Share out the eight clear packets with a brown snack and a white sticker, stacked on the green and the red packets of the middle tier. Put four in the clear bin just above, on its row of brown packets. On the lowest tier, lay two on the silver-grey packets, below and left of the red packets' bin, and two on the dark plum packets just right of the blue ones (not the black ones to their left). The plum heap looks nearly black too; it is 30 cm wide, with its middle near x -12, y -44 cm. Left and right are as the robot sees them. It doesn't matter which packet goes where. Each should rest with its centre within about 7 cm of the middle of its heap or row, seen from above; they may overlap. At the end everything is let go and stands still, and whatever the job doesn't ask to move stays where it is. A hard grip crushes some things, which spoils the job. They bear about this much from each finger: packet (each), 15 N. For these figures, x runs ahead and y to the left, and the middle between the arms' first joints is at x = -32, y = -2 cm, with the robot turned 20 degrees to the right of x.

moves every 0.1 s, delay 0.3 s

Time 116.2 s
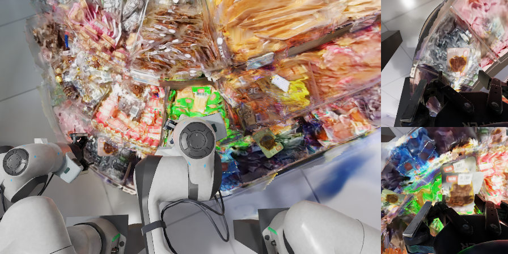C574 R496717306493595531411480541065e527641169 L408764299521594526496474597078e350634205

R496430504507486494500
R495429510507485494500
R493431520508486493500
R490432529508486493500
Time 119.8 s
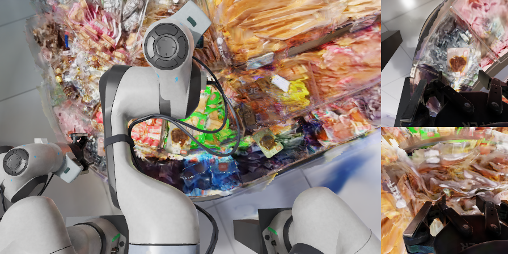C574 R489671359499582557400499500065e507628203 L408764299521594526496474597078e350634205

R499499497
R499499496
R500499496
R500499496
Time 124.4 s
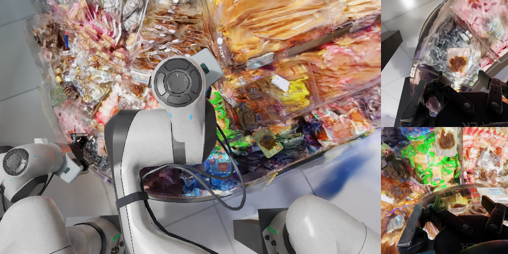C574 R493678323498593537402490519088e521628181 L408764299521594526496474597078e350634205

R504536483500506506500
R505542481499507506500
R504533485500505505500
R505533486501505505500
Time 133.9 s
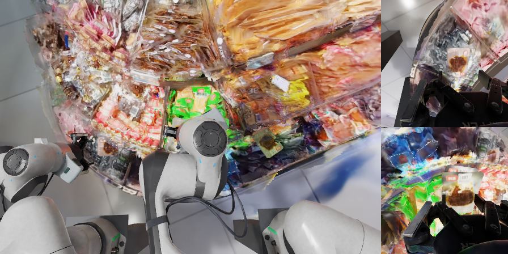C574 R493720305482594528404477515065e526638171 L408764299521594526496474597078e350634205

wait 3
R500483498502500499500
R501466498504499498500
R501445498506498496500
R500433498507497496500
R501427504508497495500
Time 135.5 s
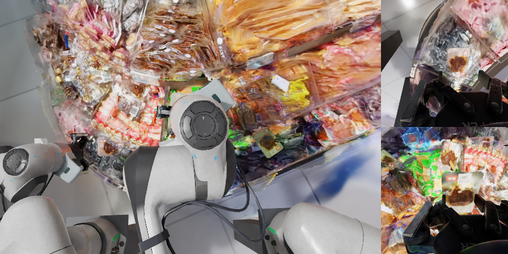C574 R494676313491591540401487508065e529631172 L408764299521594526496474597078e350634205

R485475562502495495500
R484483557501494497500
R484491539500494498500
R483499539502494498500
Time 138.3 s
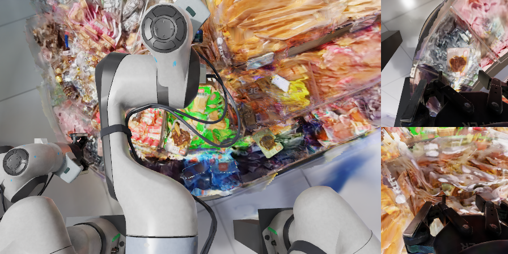C574 R489669359499585552400499500065e507627206 L408764299521594526496474597078e350634205

R502500498
R502500498
R502500498
R502500498
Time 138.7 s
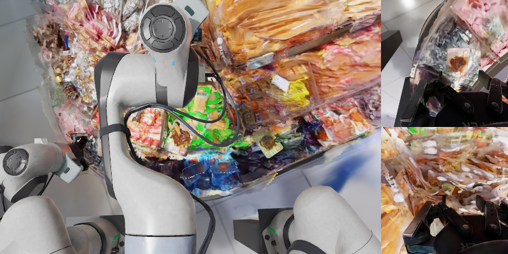C574 R488669359500585553400500500065e506628207 L408764299521594526496474597078e350634205

R502499498
R502499498
R502500498
R502500497
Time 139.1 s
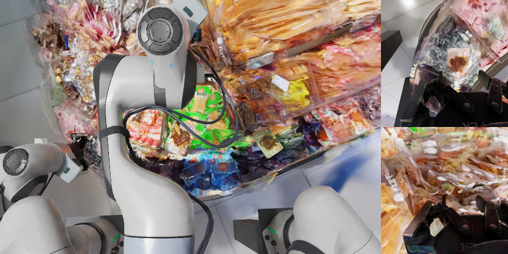C574 R488669359500584554400501500065e506629206 L408764299521594526496474597078e350634205

R501501497
R501501498
R500501498
R500501498
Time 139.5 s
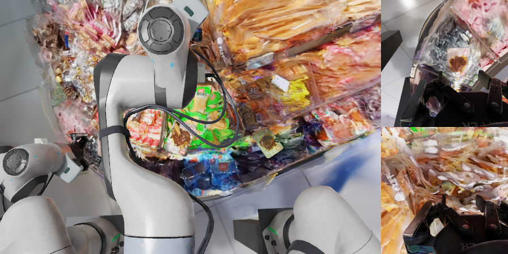C574 R489669359500585553400500500065e506629206 L408764299521594526496474597078e350634205

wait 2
R499500498500500501514
R499500498500500501514
R499500499500500501513
hold
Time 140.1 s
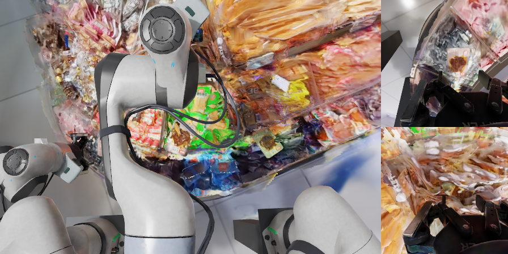C574 R489669359500585553400500500065e506629206 L408764299521594526496474597078e350634205

hold
hold
hold
hold
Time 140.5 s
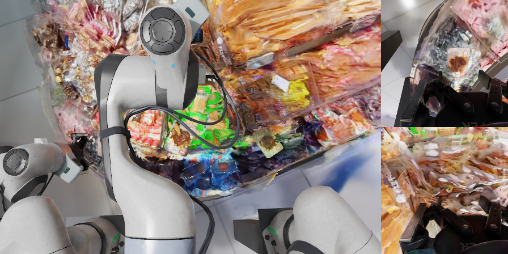C574 R489669359500585553400500500079e506628205 L408764299521594526496474597078e350634205

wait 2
R500488488497500501500
R501477476494500503500
R503476461492500504500
R505480451491500504500
R508489446491501502500
R509497458493501500500
R510508461494501499500
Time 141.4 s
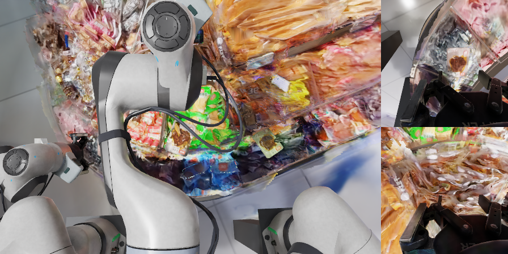C574 R488662352495587550400494500079e509627202 L408764299521594526496474597078e350634205

R511517462495502499500
R513523459495502499500
R512518466496502499500
R511522467497503499510
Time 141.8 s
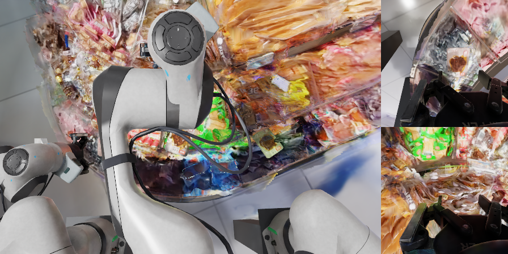C574 R488662339491589545401490500079e514624193 L408764299521594526496474597078e350634205

R510525468497503500510
R510531468497504500509
R508526475498503500500
R507530477498504500500
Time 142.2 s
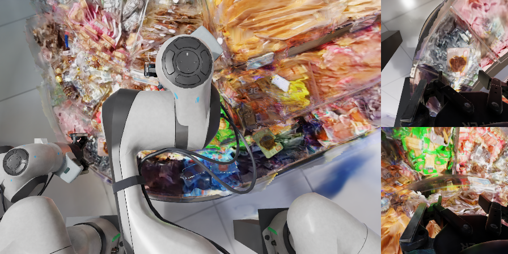C574 R489669329489591540401488502088e519624185 L408764299521594526496474597078e350634205

R507533480498504500500
R507539479498504501500
R507532485500504500500e501527484
R507533486500504500500e502528483
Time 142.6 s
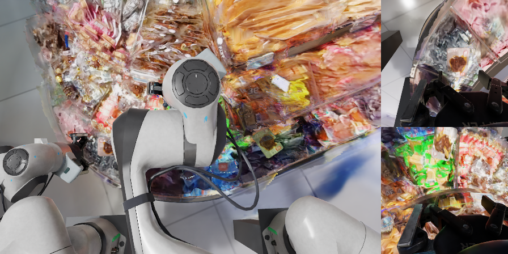C574 R490678320487593535401484505088e523625180 L408764299521594526496474597078e350634205

R507534487501504500500
R507539486500504500500
R507532490501503499500
R507533491501503499500
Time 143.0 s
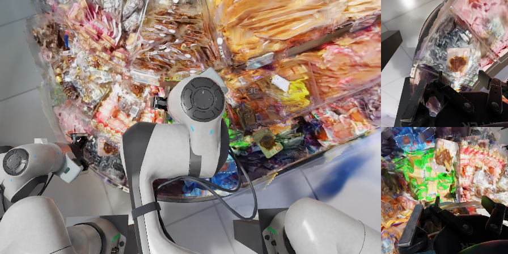C574 R491689314484594530402481508088e525628176 L408764299521594526496474597078e350634205

R506534491501503500500
R505536491501503501500
R506534492501503500500
R506529494
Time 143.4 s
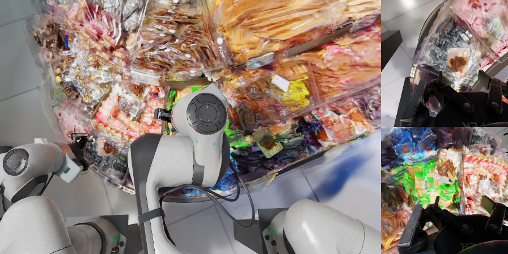C574 R491699309483595527403479511088e526631174 L408764299521594526496474597078e350634205

R505523496502502499500
R503519498
R503515499502501500500
R503513500
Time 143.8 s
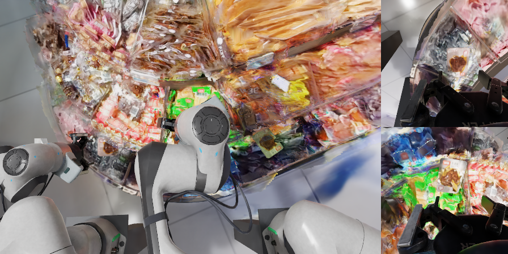C574 R492709306482595526404477514088e527632172 L408764299521594526496474597078e350634205

R503512500
R503511500502500499500
R503511500
R503511500
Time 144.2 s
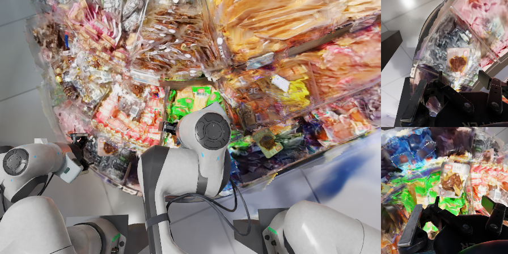C574 R493713305480595526404476515088e527633172 L408764299521594526496474597078e350634205

R502508500
R502506501
R502503501
R502502502
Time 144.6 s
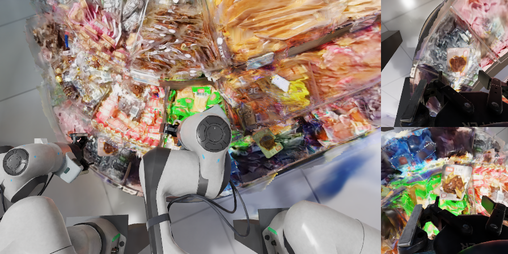C574 R493716305480595526404476516088e527634171 L408764299521594526496474597078e350634205

R502502502
R502502502
R502502502
R502501502
R502500502
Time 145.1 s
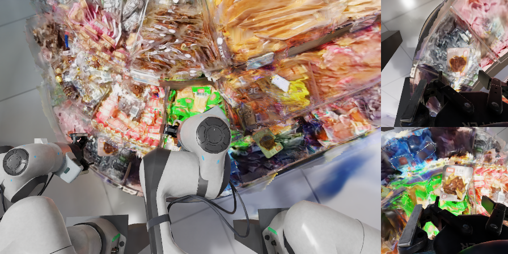C574 R493716304480595526404476516088e527634171 L408764299521594526496474597078e350634205

R501500502
hold
hold
hold
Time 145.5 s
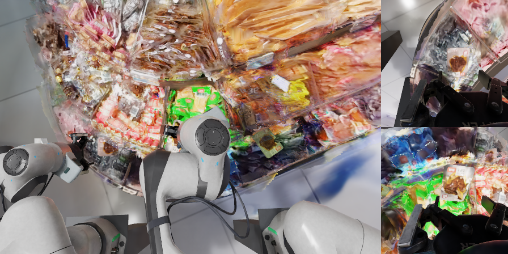C574 R493716305481594528404477515088e527635171 L408764299521594526496474597078e350634205

hold
hold
hold
hold
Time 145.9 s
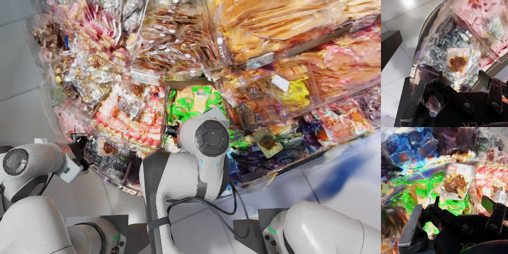C574 R493716305482594528404477514088e527637170 L408764299521594526496474597078e350634205

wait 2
R498508496498505500493
R496515494498510500493
R495521492499513500494
R493522492500514499500
R492518496501512499500
R492513500502509499500
R492510504503506500500
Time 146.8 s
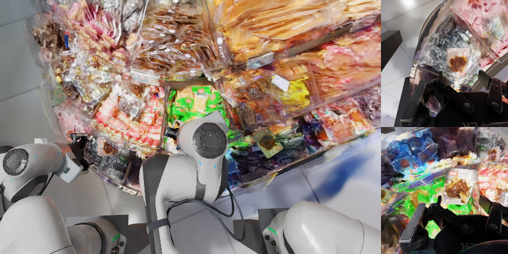C574 R494722302484595527405478523081e527638170 L408764299521594526496474597078e350634205

R492508506503504500500
R493508506503503500500
R493507507502503500500
R493507507502503500500
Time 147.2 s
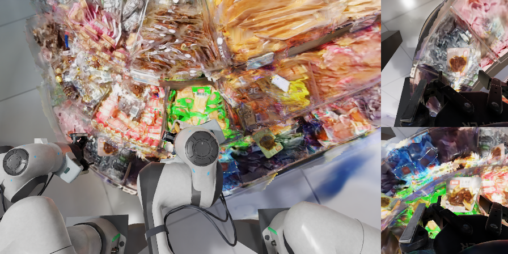C574 R493726301486595527407478528081e528640169 L408764299521594526496474597078e350634205

R492507508502503500500
R493505509502503500500
R493503509502502500500
R494501509502502500500
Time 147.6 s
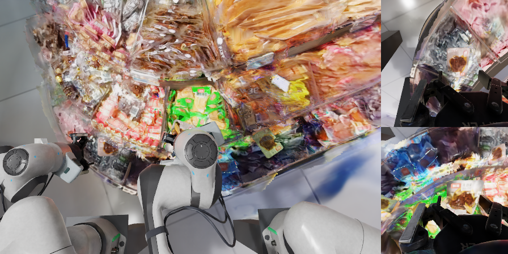C574 R492728300486595527407478528081e528641169 L408764299521594526496474597078e350634205

R494500508502502500500
R494500508502502499500
R494500508502502499500
R495501507
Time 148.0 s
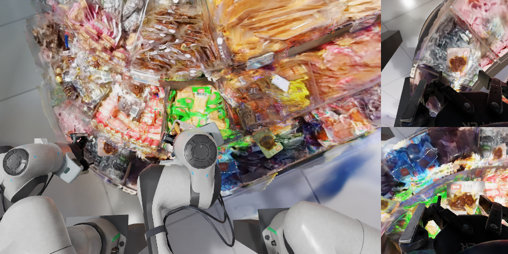C574 R492729300486595527407478529081e527641169 L408764299521594526496474597078e350634205

R497501505
R499501503
hold
hold
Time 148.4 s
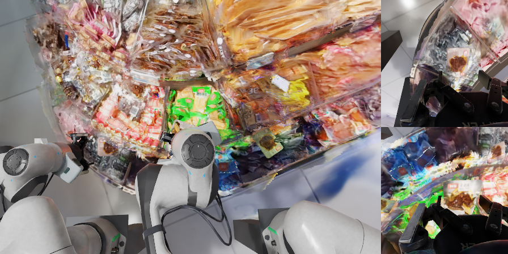C574 R490729302486595529407477530081e526642170 L408764299521594526496474597078e350634205

R502499499
R502499498
R502499498
R502499498
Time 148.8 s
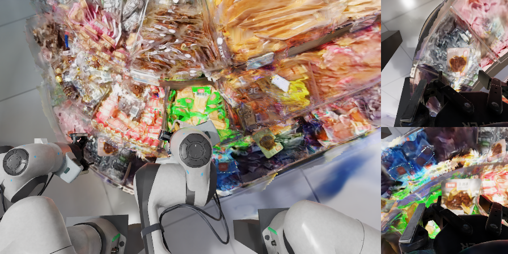C574 R490729303487595529407478530081e525642170 L408764299521594526496474597078e350634205

R502499498
R501499498
R501499498
R500499498
R500499498
R500499498
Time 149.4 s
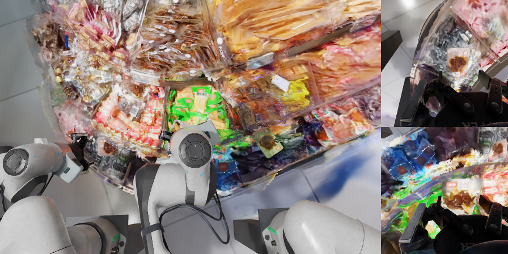C574 R491729303487595529407478530081e525642170 L408764299521594526496474597078e350634205

R500499498
hold
hold
hold
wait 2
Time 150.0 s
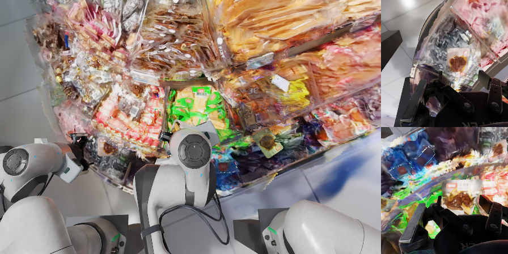C574 R490729302487595530407478530081e526642170 L408764299521594526496474597078e350634205

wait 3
R501500499500500501483
R500500499500500501483
R499500499500500501484
hold
hold
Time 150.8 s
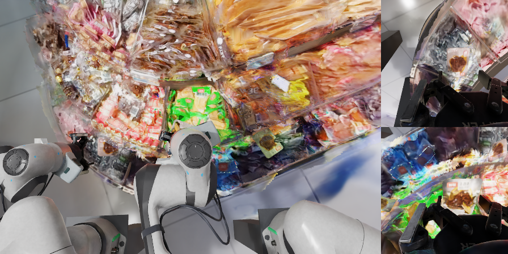C574 R491729303487595530407478530065e526642170 L408764299521594526496474597078e350634205

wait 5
R500496500
R501492500
R504482500
R506473499
R507478498
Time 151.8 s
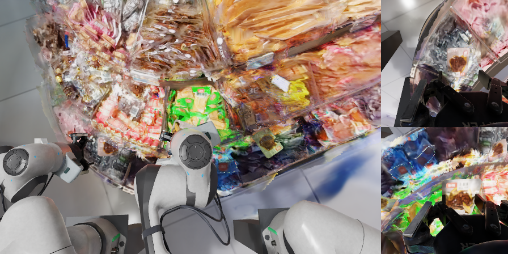C574 R491728303487595530407478530065e526642169 L408764299521594526496474597078e350634205

R506487495
R505497494497499498500
R505501495497499497500
R505501497498499496500
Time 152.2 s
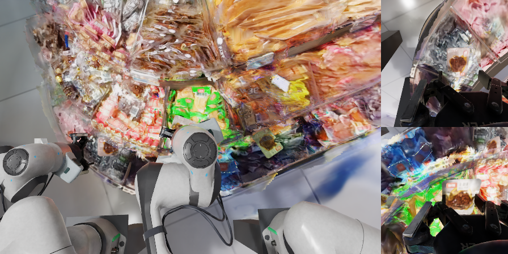C574 R491721304484594532408474530065e528640169 L408764299521594526496474597078e350634205

R505501497498499496500
R503500498
hold
hold
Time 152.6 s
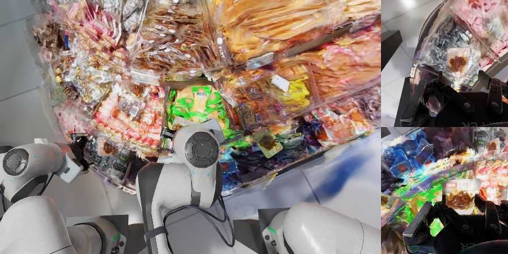C574 R492722302486594530408477530065e528639169 L408764299521594526496474597078e350634205

hold
R499500502
R499500502
R498500502
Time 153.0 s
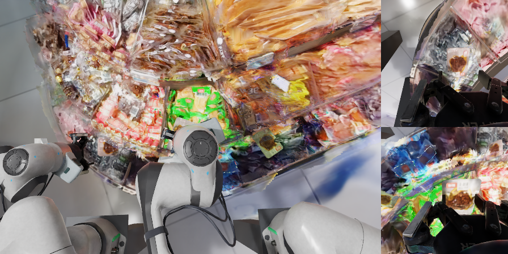C574 R493722302487595529407478530065e528639169 L408764299521594526496474597078e350634205

R498500502
R498500502
R498500502
R499500502
R499500502
R500500502
R500500502
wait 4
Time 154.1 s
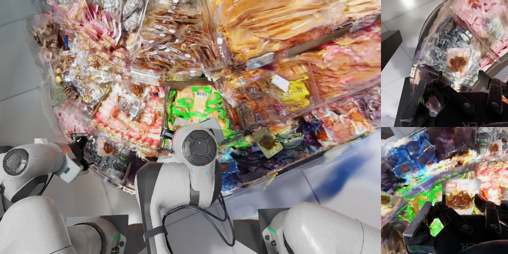C574 R492722302487595529407478530065e528639169 L408764299521594526496474597078e350634205

hold
R502483499502498498500
R504466497504496496500
R504444497506494495500
R502430495507493496500
R502424498507492496500
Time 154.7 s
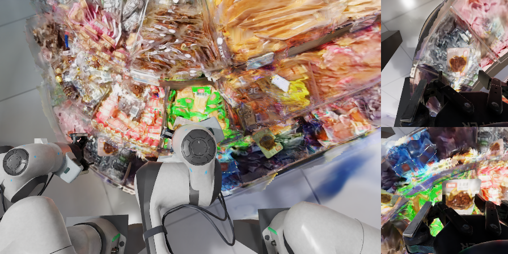C574 R493719303490595530406481529065e529638168 L408764299521594526496474597078e350634205

R502424503507492495500
R501427513507492495500
R499430522506492495500
R497435534505492494500
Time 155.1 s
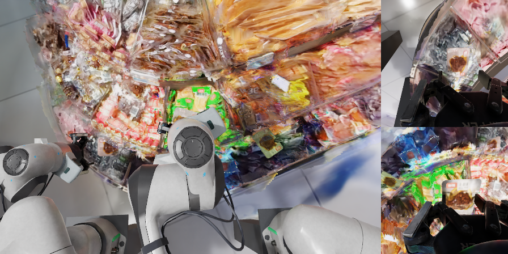C574 R494697304493593536404484521065e533637166 L408764299521594526496474597078e350634205

R496439544504492494500
R494446556503492494500
R491451563502492495500
R490464561500493497500
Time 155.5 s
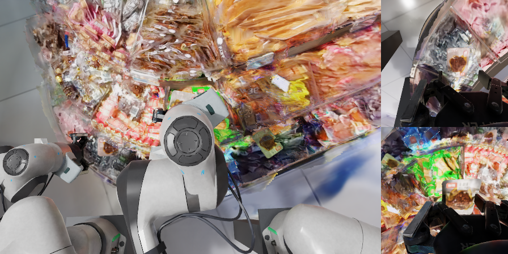C574 R494675310496590543402489514065e530634169 L408764299521594526496474597078e350634205

R488474557499493499500
R488480552498492500500
R489489537498493501500
R488497537500493501500
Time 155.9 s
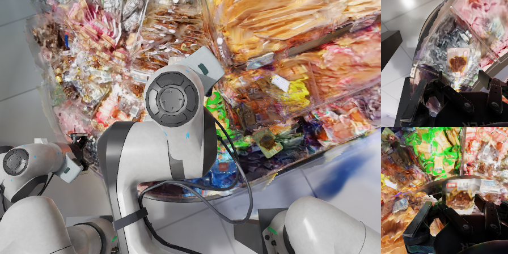C574 R493662328501588548401495511065e520631180 L408764299521594526496474597078e350634205

R487503540502493501500
R487507542503493500500
R488507539503494501500
R489509534503494502500
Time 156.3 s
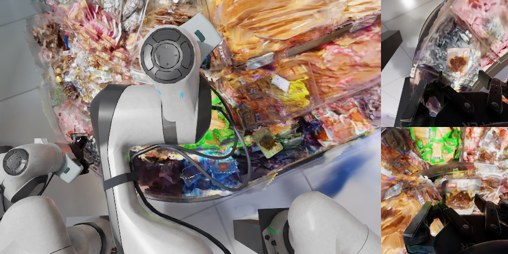C574 R492660338501588548400497507065e514627191 L408764299521594526496474597078e350634205

R489509529503494503500
R488509523503494504500
R487508519503494504500
R488506516502495505500
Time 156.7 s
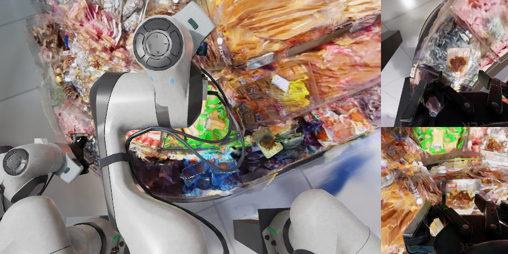C574 R492663348505586551400502506065e511627197 L408764299521594526496474597078e350634205

R488504515502495505500
R489503515502495505500
R490503516502495505500
R490504516503495505500
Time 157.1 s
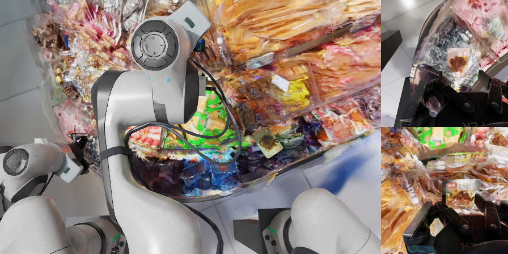C574 R491666351506584553400504505065e509627199 L408764299521594526496474597078e350634205

R491502513502495505500
R491500511502496505500
R491498508501496505500
R491497507501496506500
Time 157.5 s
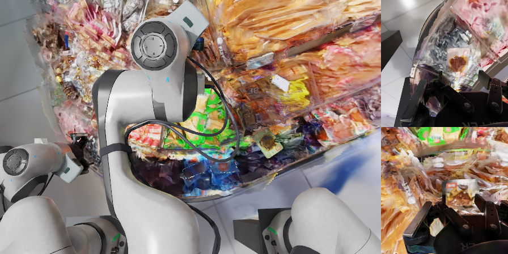C574 R491668353506584555400504504065e508628200 L408764299521594526496474597078e350634205

R491497507501496506500
R492497507501496506500
R494498506501497505500
R496500503500498503500
